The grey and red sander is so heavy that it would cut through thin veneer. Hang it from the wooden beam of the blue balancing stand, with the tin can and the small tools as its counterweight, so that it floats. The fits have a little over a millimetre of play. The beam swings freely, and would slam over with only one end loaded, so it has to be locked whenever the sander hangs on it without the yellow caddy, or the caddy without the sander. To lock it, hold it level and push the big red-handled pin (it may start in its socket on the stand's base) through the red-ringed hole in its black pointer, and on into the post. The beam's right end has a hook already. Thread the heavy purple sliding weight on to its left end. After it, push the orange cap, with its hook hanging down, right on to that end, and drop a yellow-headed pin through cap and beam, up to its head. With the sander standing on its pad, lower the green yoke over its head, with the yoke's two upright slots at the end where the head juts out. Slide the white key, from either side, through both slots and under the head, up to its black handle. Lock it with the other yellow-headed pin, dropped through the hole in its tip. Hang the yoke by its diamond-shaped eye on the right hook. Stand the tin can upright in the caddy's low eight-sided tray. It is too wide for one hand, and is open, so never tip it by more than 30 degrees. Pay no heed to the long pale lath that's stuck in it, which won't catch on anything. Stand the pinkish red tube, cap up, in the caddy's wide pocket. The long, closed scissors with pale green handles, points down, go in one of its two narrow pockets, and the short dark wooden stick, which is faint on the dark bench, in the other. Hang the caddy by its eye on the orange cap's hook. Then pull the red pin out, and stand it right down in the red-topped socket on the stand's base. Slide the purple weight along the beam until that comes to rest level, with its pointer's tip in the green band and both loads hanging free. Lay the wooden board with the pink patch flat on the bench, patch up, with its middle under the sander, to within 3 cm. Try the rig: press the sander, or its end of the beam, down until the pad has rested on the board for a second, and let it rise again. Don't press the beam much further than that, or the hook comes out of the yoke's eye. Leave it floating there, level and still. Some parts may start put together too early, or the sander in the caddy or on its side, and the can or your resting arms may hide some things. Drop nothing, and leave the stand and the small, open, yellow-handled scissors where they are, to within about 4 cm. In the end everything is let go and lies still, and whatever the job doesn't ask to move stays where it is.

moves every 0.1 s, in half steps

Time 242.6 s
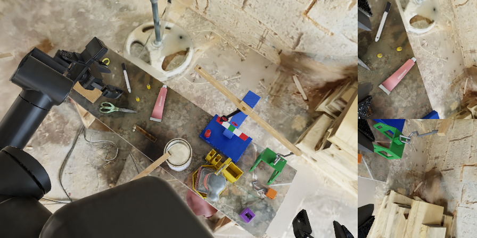C569 R606690251528556578594501465083e523644148 L445690362545583532555503417082e390636266

R493508499500502500481 L514506493500502500460
R485516496498504501481 L529510486500504500460
R475526494497508504484e493486477 L551518476498508501464
R471530494497510504491e495482469 L562520471498510501478
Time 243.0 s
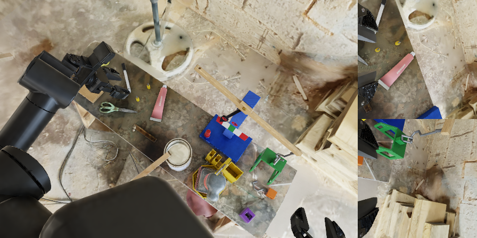C569 R603693250532556576592501461065e521643146 L451693358545584530552503415047e391637266

R470528492496506502500 L557518476500510500494
R464530495496506502500 L557518476500508500500
R464534493496510502500e484486481 L562520473500510500500
R459538493497510504500e491482476 L567522469500510500500
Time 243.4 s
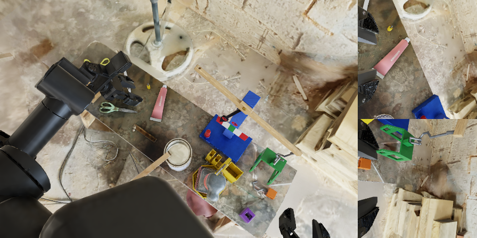C569 R597699249536558573589501455064e518640143 L463697353546584527547503412043e395639267

R457542489495508504500 L565522469498510501500
R456544490495510504500 L567522469498510501500
R458542491495512504500e490488487 L566520471500510500500
R456542492497512504500e500486482 L567522469498510501500
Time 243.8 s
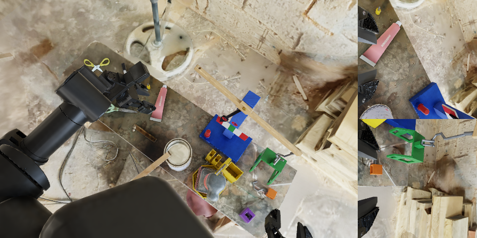C569 R590707247541561568585501447064e514638141 L476702347548585523540502409043e399642268

R458542491495510503500 L565524469498510501500
R454544491495510504500 L566522471500512500500
R459540493497510504500e495494494 L565524469500512500500
R458544491495510504500e506494489 L566524471498510501500
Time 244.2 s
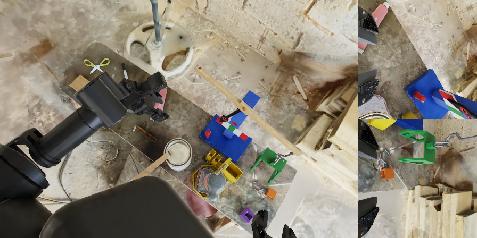C569 R583714245545563563581501441064e512637140 L487706342549585520534502406043e404644270

R457544489495510504500 L565522469498510501500
R455542493497510504500 L566522471500510500500
R456542490495512504500e500500500 L567522469498510501500
R458542491495512504500e512500497 L565522469498510501500
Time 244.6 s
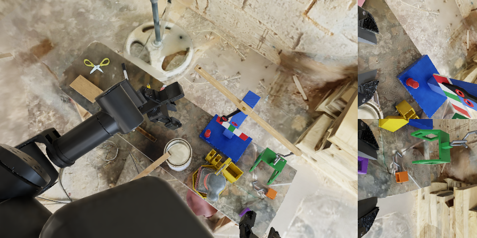C569 R575722243549566557575501434064e511636140 L500711335549586515528501404043e411646272

R459540493496508502500 L567520473500510500500
R458540495497510504500 L566524471500510500500
R462538494495510504500e505506506 L563522470498510501500
R477522498497506504500e529504495 L540512481498506501500
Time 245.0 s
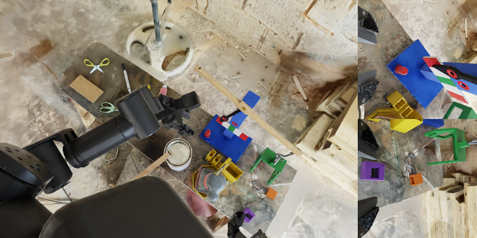C569 R568730241552568551570501428064e510637141 L512716329550586511521500402043e419648274

R484516499498502501500 L534508488500506500500
R484516499500504500500 L532512489
R483518497e520504500 L536512483500506500500
R486514498498504501500e535506495 L529510486
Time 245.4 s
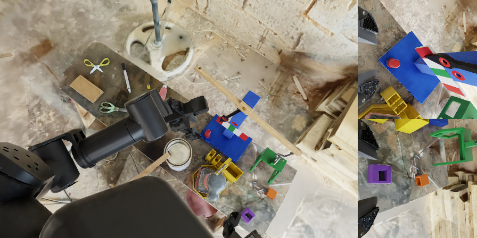C569 R565733240553569549568501426064e513638141 L519718326550586509517500401043e424649275

R491510500 L523506492
R488506503 L517504494500502500500
R494506501500502500500 L515504495
R496506500e534504497 L514504496501502502500
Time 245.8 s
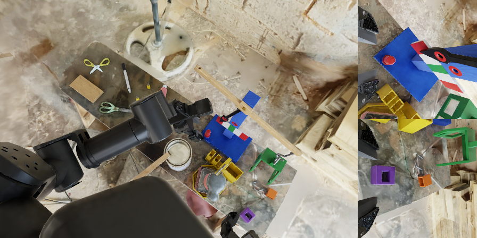C569 R563735240553569548567500426064e515638141 L522719325550586508516500401043e427649275

R496506500e544504495 L513504494
R496504502500500500500 L510502498
R492504502 L510504498500502500500
R496504500 L512502497
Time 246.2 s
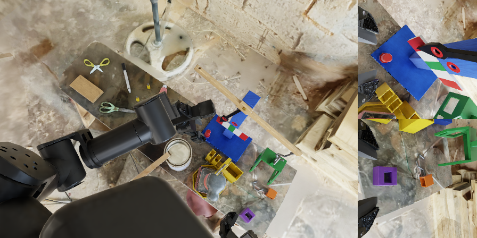C569 R562736240554570548566501425064e521639141 L524720324549587508515500401043e428649275

R496504500e524504500 L509502496
Re524504500 L505500497
Le497496508
hold
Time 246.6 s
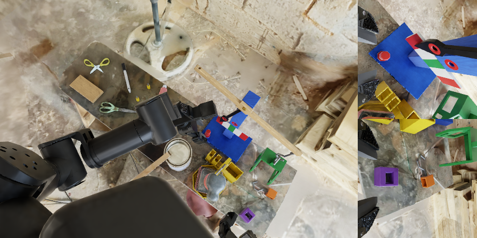C569 R562736240553570548566501425064e523639140 L525720323550587507515500401043e429649276

hold
hold
hold
R508512507498502501500 L506514504
R513524514 L513526505
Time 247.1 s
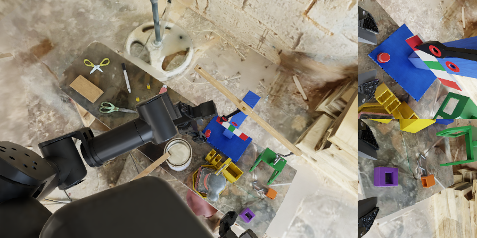C569 R562738241554570547566501425064e523640142 L526721324549587508515501401043e429649276

R517526518 L517532503
R517524517 L518528500
R516520515499502498500e525514521 L515524500
R512516512e528512518 L513518499
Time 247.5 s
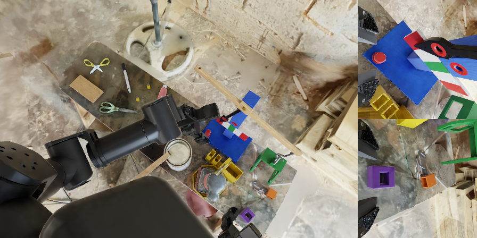C569 R565742243554570546564500424064e525643146 L528726325549587508515501401043e433649276

R507512510 L509514500
R505510506 L509510500e503496512
R504510505 L508510498e504496514
R505508506 L505508502
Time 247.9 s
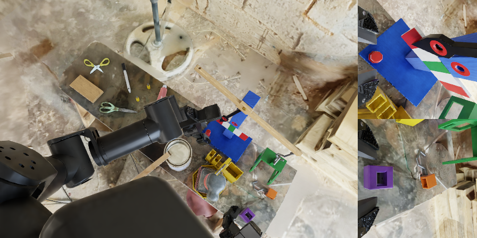C569 R567744245555570546565499424064e528645148 L530729325549587508515500401043e434649278

R505506506e519504507 L505510502
R505506506e523504507 L506508499
R505506506 L508508498
R502504504 L505506497
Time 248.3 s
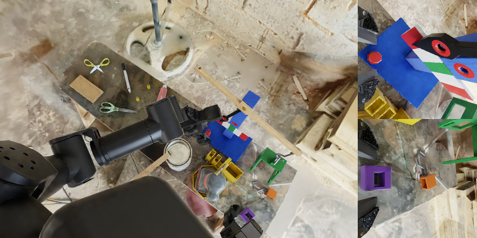C569 R568745246555570546565500424064e530645150 L530731325549587508515501401043e435649278

L504502498
hold
hold
R500500500500500500460 L502500499500500500460
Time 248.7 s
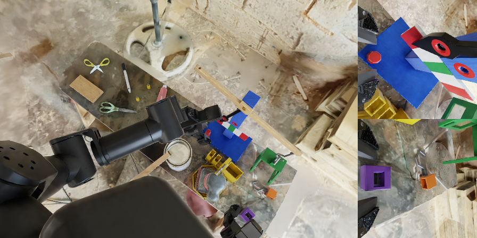C569 R568745246555570546565500424061e531645150 L531731325549587508515500401039e435649278

R500500500500500500460 L502500499500500500460
R500500500500500500460 L500500500500500500466
R500500500500500500460 L500500500500500500483
R500500500500500500461 L500500500500500500483
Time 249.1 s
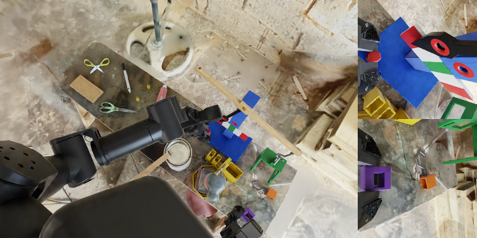C569 R568745246554570546565500424040e531645150 L531731325549587508514500401018e435649278

R500500500500500500460 L500500500500500500483
R500482500 L500484500
R500464500 L500468500
R503442505504500503490 L501456502
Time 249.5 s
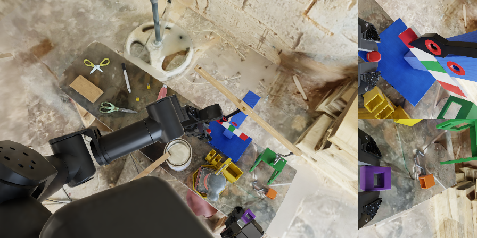C569 R567742245554571546565500424040e532644147 L531727325549587508515500401018e434649278

R502432510506500504490 L501452502
R504426518516500510490 L500450500502502499490
R501426526524498518490 L500450500504504498490
R504424527526498519490 L495460494511508495490
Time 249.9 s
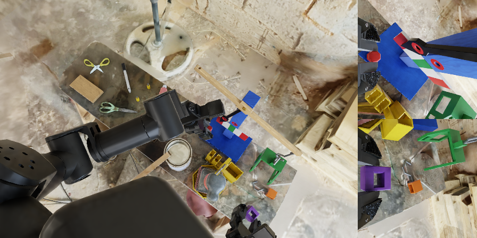C569 R567729249546571554565515425040e535639140 L531717325550586509513503401018e432648280

R505420529529498520490 L492470488519514493490
R505446520519498513490 L491492485514510496490
R507446519519500513490 L492490482515512495490
R501434526525498519490 L489480481524518491490
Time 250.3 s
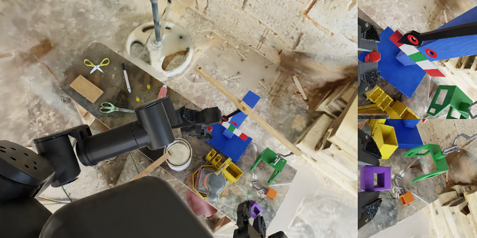C569 R566718253536567565562535430040e538635135 L530712323556582515504515401018e424648278

R508444521518498511490 L487486482517514494490
R509444520518500511490e498486486 L485490476516514497490
R500434524525498521490e498482481 L490478478525518493490
R505446520519500513490 L491488480517514494490
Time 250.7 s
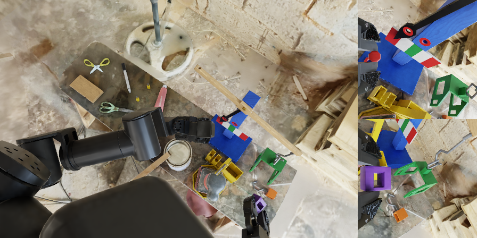C569 R566707257527561574558552437040e540631132 L528709319561576520495530405018e414646276

R508446518518500511490 L487490477517514494490
R499436522525498519490 L489478481524518491490
R505446520519498513490 L488488479515514495490
R507446519519500513490 L488488479517514494490
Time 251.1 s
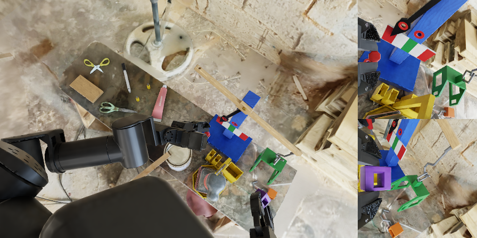C569 R566698260520553582551566445040e541629130 L527705316568570524487543411018e406643275

R500434524525498519490 L490478478526518490490
R505446520518498511490 L488490479518514496490
R504446518517498512490 L488490479516514497490
R498434523523498520490 L492478479525518493490
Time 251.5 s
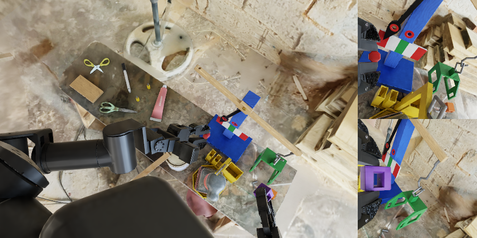C569 R566688264513544589542579455040e543627129 L526701313574562527481558421018e400639275

R503444521519498513490 L490488483518514496490
R502448519519498513490 L494494483518512496490
R498434523525496519490e496504502 L498486490528514494490
R502448519518498511490e495504503 L494498487518510496490
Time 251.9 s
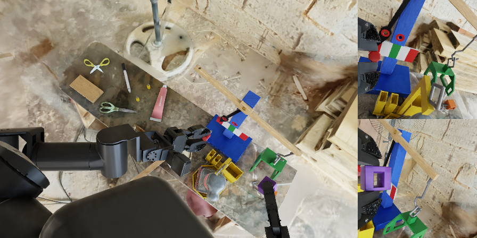C569 R566677268507532594533589467040e544627129 L525698310579554529477570433018e395636276

R506450517518500509490 L497504493519508498490
R500448518520498515490 L502502499525508497490
R501452517517498512490 L501504497522508499490
R503464512512498507490 L504502503525508497490
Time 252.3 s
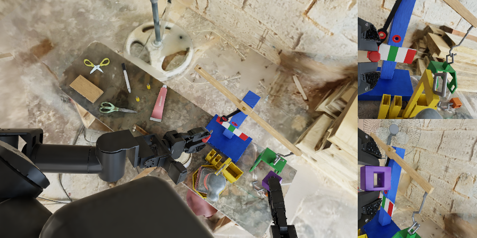C569 R566669271504522597525594477040e544627129 L526698310582547533475581446018e395636276

R501466513512498507490 L508502507533508495490
R502478508506500504490 L509506505538510496490
R500488504 L512504503538510496490
R499490503 L511504504536508496490
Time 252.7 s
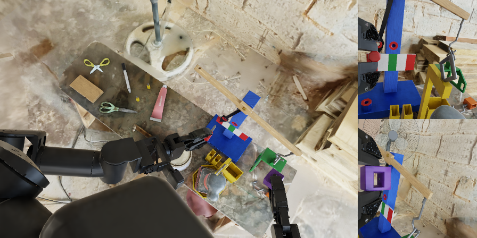C569 R566667272503520598522595480040e545628130 L528698311586534539476593471018e397637276

R499490503 L512504503536508496490
R501492502 L511504504536508496490
R501492502 L509504505531508496490
R501492502 L506504504523506498490
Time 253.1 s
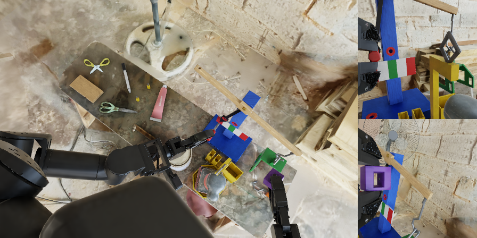C569 R566667272503520598522595480040e545628130 L529699312588523541478597493018e400640276

R501492502 L507502506523506498490
R501492502 L509500505527506496490
R499492503 L506502504519504498490
R498494501 L505504502513504499490
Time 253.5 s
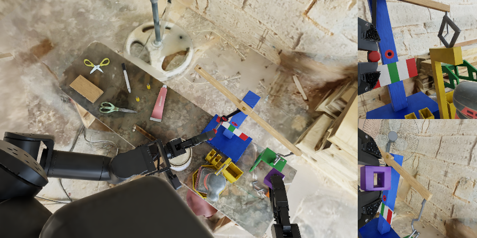C569 R566666272503519598522595481040e545628130 L531699313590515540480597511018e403641276

L504500503513504499490
L503500501506502499490
hold
hold
